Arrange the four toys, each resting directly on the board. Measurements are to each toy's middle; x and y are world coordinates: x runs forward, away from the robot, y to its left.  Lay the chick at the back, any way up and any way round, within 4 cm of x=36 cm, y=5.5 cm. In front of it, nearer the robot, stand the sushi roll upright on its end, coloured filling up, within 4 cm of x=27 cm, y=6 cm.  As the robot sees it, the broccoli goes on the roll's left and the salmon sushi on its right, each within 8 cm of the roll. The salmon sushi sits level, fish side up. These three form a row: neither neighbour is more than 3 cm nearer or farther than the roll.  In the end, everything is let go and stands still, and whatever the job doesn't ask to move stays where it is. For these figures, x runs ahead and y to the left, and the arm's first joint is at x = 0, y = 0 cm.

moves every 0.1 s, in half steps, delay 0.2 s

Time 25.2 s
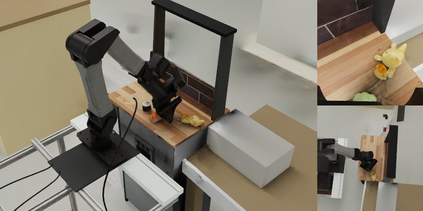C538 R513731529561578512519500402053

hold
R499500499497500500460
R499500499497500500460
R499500499499500501460
R499500499497500500470
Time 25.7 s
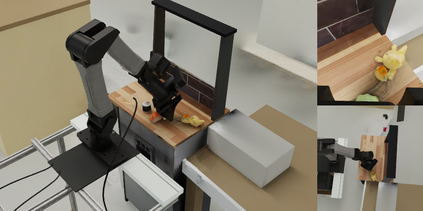C538 R513731530562577512519500402041

R499500499497500500470
R499500499499500501470
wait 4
R489478485494502505490
R478458474488504511490
R469424487491508505490
R471398510497512497490
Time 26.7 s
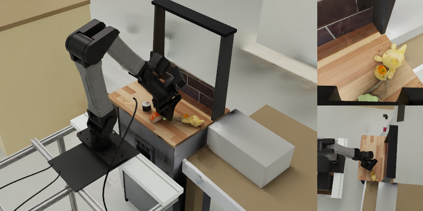C538 R512730528561579511519499402031

R441422548502510493490
R409458575505510493490
R383494586503508497490
R380504588501510499490
R404512582506512497490
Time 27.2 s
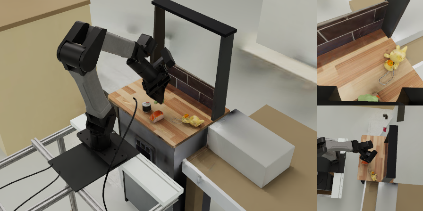C538 R501717538563577512523496403031

R424518580510510496490
R461532558516512496490
R487544545519510497490
R497546527516508499490
R498550513510506502490
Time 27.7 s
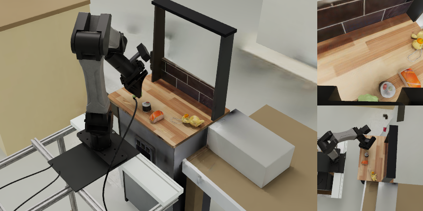C538 R483721551562577512527494404031

R497538506507506502490
R497522511510506502490
R498508515511504500490
R498506515511504500490
R497506514510504502490
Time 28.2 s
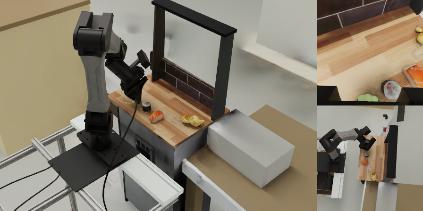C538 R483728551563577511525494403031

R498506513510504502490
R498510510507504502526
R497514506504502502526
R497512503501502501525
R497508503501500501506
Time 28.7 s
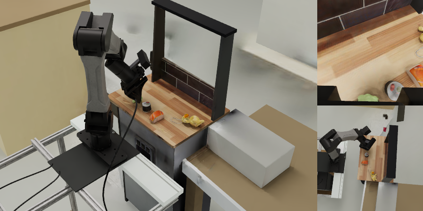C538 R483729553563577513523497403041

R497504503
R499504501
R497504500
R497504497
R497502497
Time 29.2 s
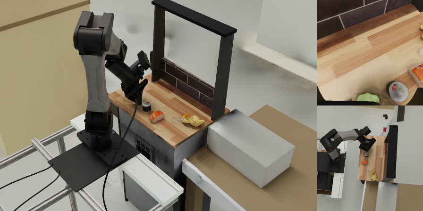C538 R483730554563576513523499403056

R497502497
R497502500
hold
R495472488493498501500
R494444476486498502500
R511414468490496504519
R532390473500494506519
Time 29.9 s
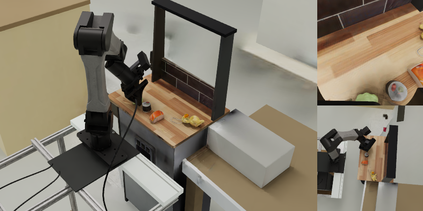C538 R483730552563577512523497403056

R571412459508494503509
R606446441508496500500
R620482415501496499500
R617504403499492499500
R616502407500492497500
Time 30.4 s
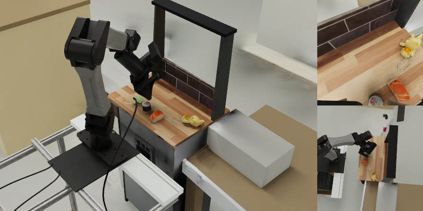C538 R493716547562577513519502402074

R617494414503492494500
R596490431502494493500
R573492438499498496500
R540494466499494496500
R519498488499490499500
